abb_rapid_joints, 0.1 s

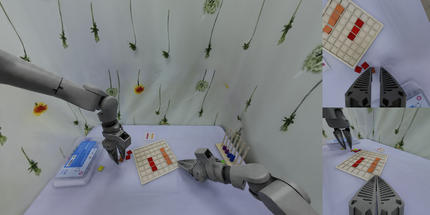R joints -100 -31 -1 -138 9 -43 31, 274 -70 21, 57 60 -57, 73 -69 1, 0. L joints -53 48 151 -116 -22 17 -49, 288 249 38, -1 1 -100, -86 51 1, 30. Base. Camera -119 25 590, 87 0 -50, 0 -100 -1
T_ROB_R: MoveAbsJ [-100.5,-31.3,-0.7,-138.2,9.2,-42.9,31.2], vmax, fine, tool0;
T_ROB_R: g_MoveTo 0.0;
T_ROB_L: MoveAbsJ [-53.3,48.1,150.7,-115.8,-22.1,17.5,-49.0], vmax, fine, tool0;
T_ROB_L: g_MoveTo 30.2;
Set_base [0.0,0.0,0.0];

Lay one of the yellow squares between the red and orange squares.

T_ROB_L: MoveAbsJ [-58.4,55.8,157.5,-117.9,-21.1,19.6,-49.0], vmax, fine, tool0;
T_ROB_L: g_MoveTo 31.2;
Set_base [-0.2,0.1,0.0];
